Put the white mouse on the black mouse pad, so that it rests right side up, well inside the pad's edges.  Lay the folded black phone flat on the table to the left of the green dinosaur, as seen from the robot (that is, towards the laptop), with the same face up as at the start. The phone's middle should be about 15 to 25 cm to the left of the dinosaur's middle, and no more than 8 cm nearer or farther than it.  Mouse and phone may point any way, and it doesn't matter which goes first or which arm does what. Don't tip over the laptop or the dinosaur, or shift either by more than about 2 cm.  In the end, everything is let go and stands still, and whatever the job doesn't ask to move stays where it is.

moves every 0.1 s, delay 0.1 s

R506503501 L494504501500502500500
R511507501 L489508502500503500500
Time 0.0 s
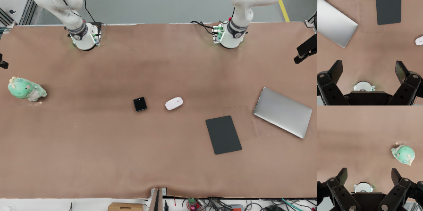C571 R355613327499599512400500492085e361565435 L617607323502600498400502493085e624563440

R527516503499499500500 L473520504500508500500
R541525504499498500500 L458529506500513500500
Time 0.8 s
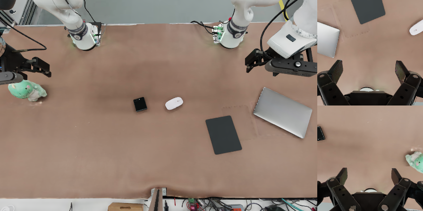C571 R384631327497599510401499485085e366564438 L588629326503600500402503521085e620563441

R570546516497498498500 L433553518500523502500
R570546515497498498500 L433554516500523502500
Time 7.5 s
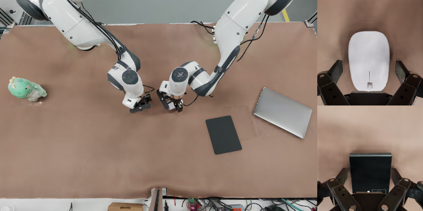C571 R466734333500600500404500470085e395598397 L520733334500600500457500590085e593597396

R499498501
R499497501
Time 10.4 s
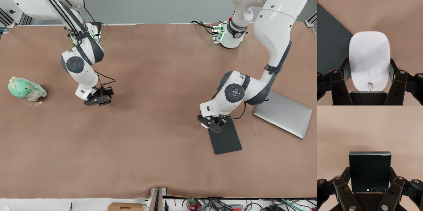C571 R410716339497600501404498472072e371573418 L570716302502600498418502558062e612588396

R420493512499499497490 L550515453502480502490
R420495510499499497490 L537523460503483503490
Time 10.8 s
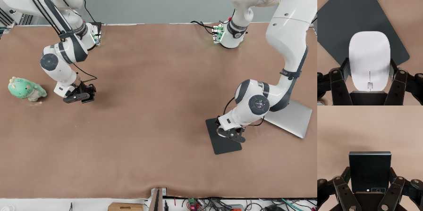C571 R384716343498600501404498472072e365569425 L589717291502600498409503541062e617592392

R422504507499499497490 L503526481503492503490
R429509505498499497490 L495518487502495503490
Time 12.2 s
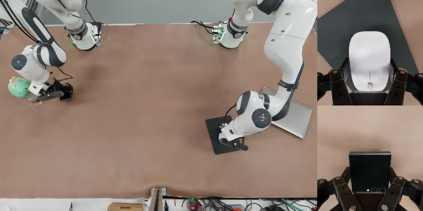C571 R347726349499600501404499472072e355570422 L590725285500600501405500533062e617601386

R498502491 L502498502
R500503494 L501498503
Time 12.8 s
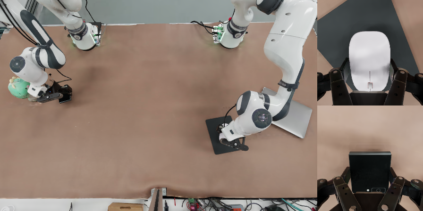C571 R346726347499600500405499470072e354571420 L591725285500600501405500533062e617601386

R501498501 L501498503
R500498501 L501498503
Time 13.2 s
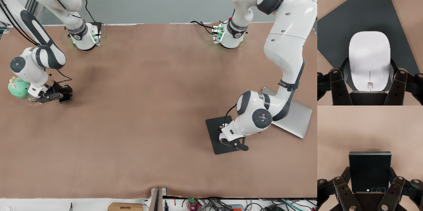C571 R346727346500600500405500470072e354571420 L591725285500600501406500533062e617601386

R500498501 L501499503
R500498501 L500499502
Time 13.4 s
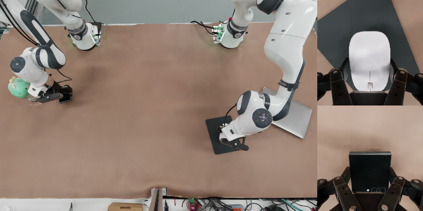C571 R346727346500600500404500470072e354571420 L591725285500600501406500533062e617600386

R500498501
R500498501
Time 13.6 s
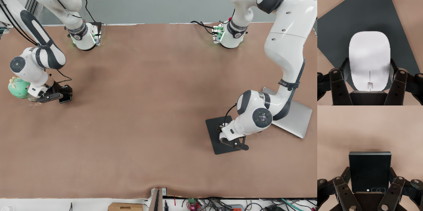C571 R346727346500600500404500470072e354571420 L591724286500600501406500533062e617600386

R500498501
R500498501
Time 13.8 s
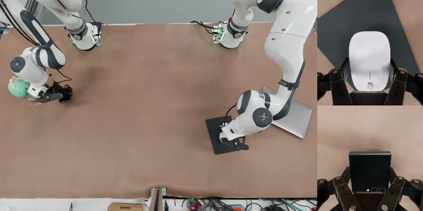C571 R346726346500600500404500470072e354571420 L591724286500600501406500533062e617600386

R500502502 L500505499
R500507502 L500510499
R500513502 L500515499
R500518502 L499519498
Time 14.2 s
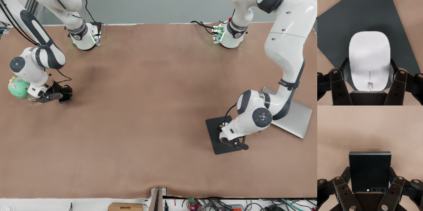C571 R346726346500600500404500470072e354571420 L591725286500600501406500533062e617600386

R500521502 L499520495
R500522503 L498520493
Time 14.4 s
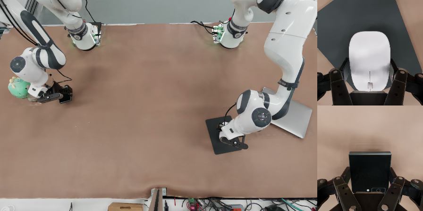C571 R346727346500600500404500471072e354572419 L591726287501600502406500533062e617600386

R499520503 L497519492
R498517502 L497517491
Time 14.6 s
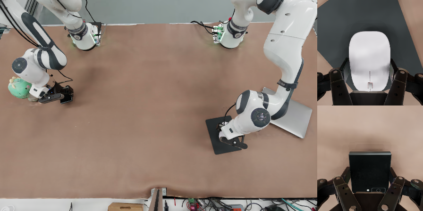C571 R347729346500600500404500471072e354572418 L592728288501600502406500533062e617600386

R498513501 L497514491
R498510500 L497512490
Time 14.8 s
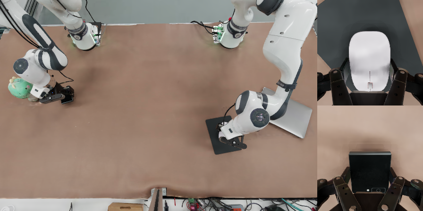C571 R347731347501600500404501471072e353573417 L591729288500600502406500533062e617601386

R498508500 L497510490
R498508500 L497509490
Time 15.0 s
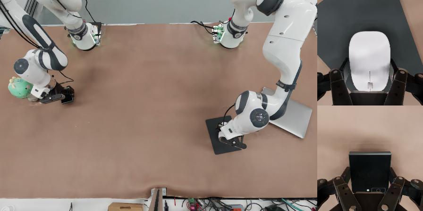C571 R347731347501600500404501471072e353573416 L591729288500600502406500533062e617601386

R498508500 L497509490
R498508500 L498509490
R499506500 L498509491
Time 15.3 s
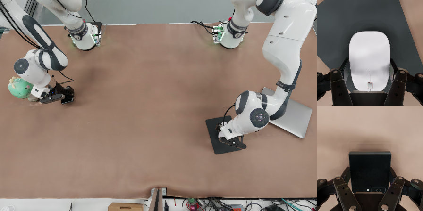C571 R346732347500600500405500470072e353574416 L591730288500600502406500533062e617601385

R501504499 L499507492
R501501498 L499504493
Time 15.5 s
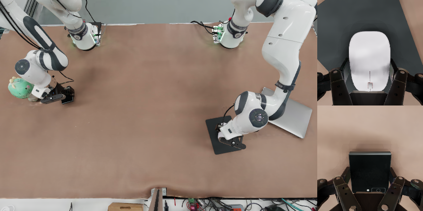C571 R346733347500600500405500470072e353574415 L591731287500600501406499533062e617602385

R501499497 L499501494
R501499497 L500499496
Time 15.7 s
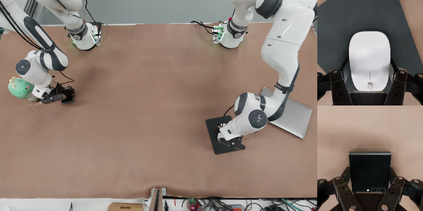C571 R346733348500600500405500470072e353574415 L591732286500600501406499533062e617603384

R501499497 L501498499
R501499497 L501498501
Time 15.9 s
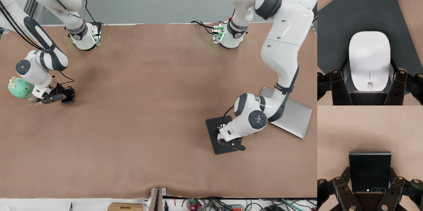C571 R346733348500600500405500470072e353574415 L590732285499600500406499533062e617604384

R501499497 L502499502
R501499497 L502499503
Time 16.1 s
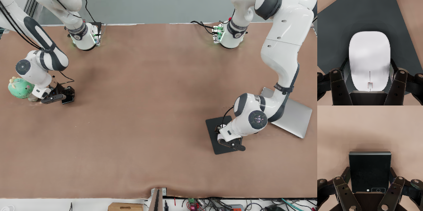C571 R346733348500600500405500470072e353574415 L590732285500600500406499533062e617604384

R501499497 L502499503
R501499497 L502499503
R501499497 L501499503
R501499497 L501499502
R501499497 L501499502
R501499497 L501499502
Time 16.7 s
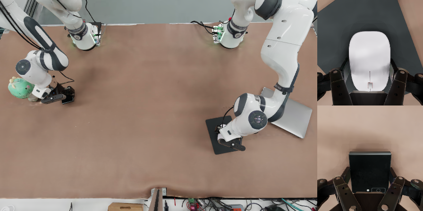C571 R346733348500600500405500470072e353574415 L591732285500600501406500533062e617604384

R501499497
R501499497
R501499497500501500514 L500498501500500500523
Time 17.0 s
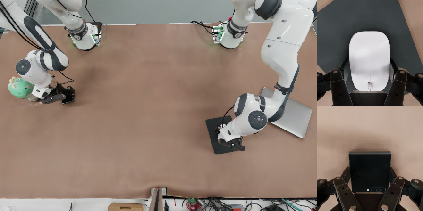C571 R346733348500600500405500470072e353574415 L591732285500600501406500533062e617604384

R501499497500501500512 L500498501500500500523
R501499497500501500512 L500498501500500500523
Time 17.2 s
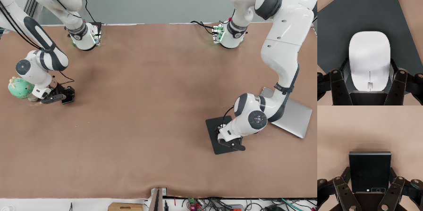C571 R346733347500600500405500470075e353574415 L591732285500600501406500533065e617604384

R501499498500501500507 L500498501500500500517
R500496501 L500494501500500500505
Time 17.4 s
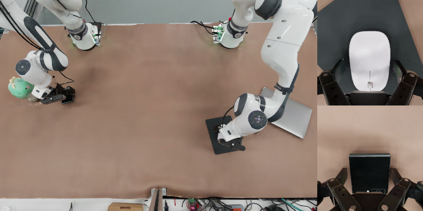C571 R346733346499600499404499471084e353574415 L591732285500600501406500534082e617604384

R499493503 L500490501
R499482504 L500480502
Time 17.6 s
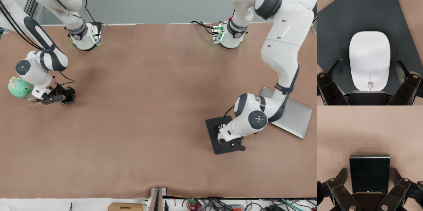C571 R346733346499600499404499471084e353574415 L591732285500600501406500534084e617604384

R500470506 L500471503
R501453509 L499458507
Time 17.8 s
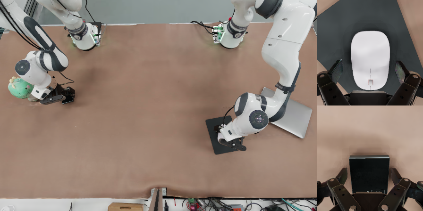C571 R346732345499600499404499471084e353574415 L591729285500600500406500533084e617603385

R503438513 L499448511
R506426523 L498439520
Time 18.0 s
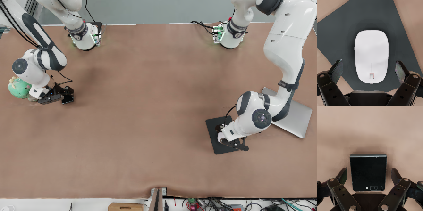C571 R346727345498600500404499471084e355572419 L591723284501600500406501534084e617600386

R507420532 L498434529
R508428542 L498441537
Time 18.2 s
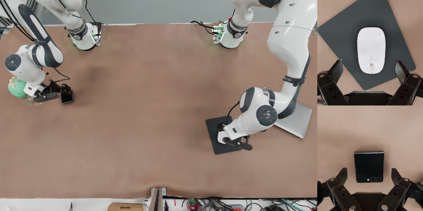C571 R347717345498600500404498472084e357568427 L591714285502600500406502534084e617595390

R509439548 L498450541501499503500
R509458545 L498467538501498503500
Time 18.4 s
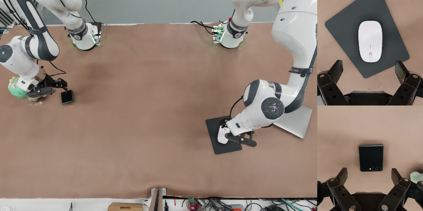C571 R347706348498600501404498472084e360564438 L591705289503600500406503535084e617589395

R509474540 L498480533501498504500
R508487529500498497500 L497493524501498504500
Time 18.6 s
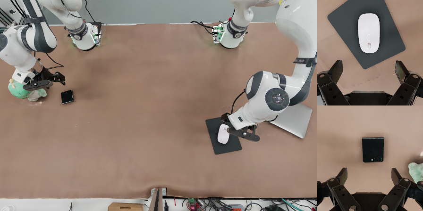C571 R348699353497600500404498472084e363563448 L592699293503600499406503535084e618584400

R507496521500498497500 L496500516501498504500
R506499515501498497500 L495503509501498505500
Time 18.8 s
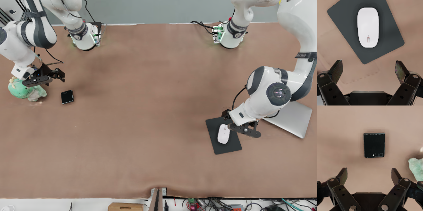C571 R348697356497600500404497472084e365562453 L592697296504600500406504535084e618582402

R506500512501498497500 L494503506500498505500
R506500511500498497500 L494502504500498505500
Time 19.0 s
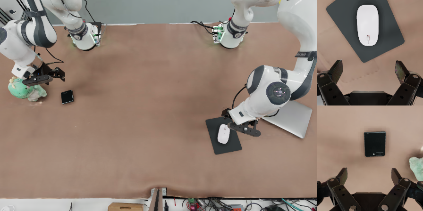C571 R348697357497600500404497472084e365562453 L592697297504600500406503535084e618581403

R506500510500498497500 L494501503500499505500
R504499509 L495501502500499504500
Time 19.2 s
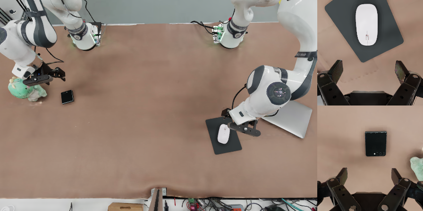C571 R349698357498600500404499471084e365562453 L592698298502600501406502534084e618581403

R502497507 L497500501
R500497505
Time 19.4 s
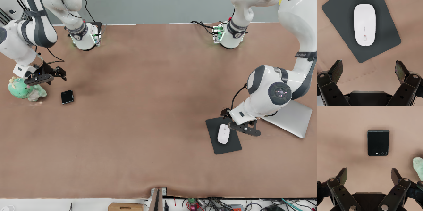C571 R350698358500600501404500471084e365562454 L591698298500600501405500532084e619581403

R499497503
R498499501
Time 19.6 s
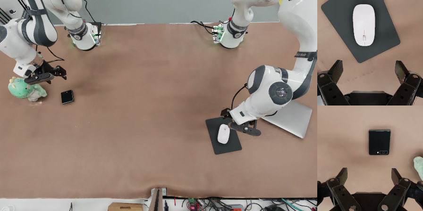C571 R350697359500600500405500470084e366562456 L591698298500600501405499532084e619581403

R498500500
R498501499
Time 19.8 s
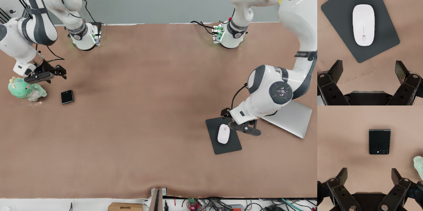C571 R350697360500600500405500470084e366562457 L591698298499600501405499532084e619581403

R498501498
R499501498
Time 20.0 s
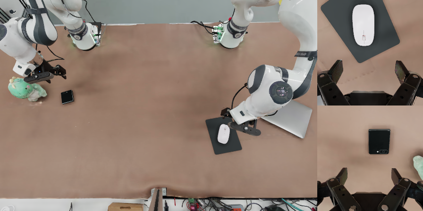C571 R350697360500600500405500470084e366562457 L591697298499600501406499533084e619581403

R500501498
R500501498
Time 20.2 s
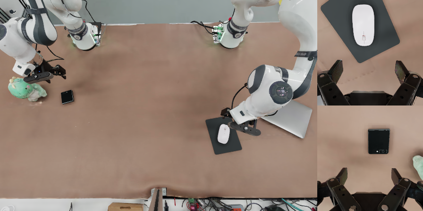C571 R350697360500600500405500470084e366562457 L591697298499600501406499533084e619581403

R500501498
R500501498
R500501498
R500501498
R500501498
R500501498
R500501498
R500501498
R500501498
R500500498
hold
